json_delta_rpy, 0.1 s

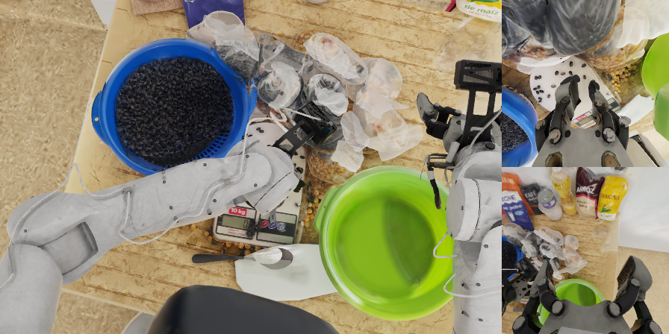R 552 -238 304, 79 13 -60, 16 -99 0, 120. L 434 -16 64, 29 -18 -94, -53 -85 0, 15. Camera 185 -7 1277, 19 5 -98, 25 -97 0

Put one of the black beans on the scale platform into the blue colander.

{"left": {"position": {"x": 1.2, "y": -1.3, "z": -3.4}, "rotation": {"roll": -0.1, "pitch": 0.2, "yaw": 0.1}, "grip": 0.12}}
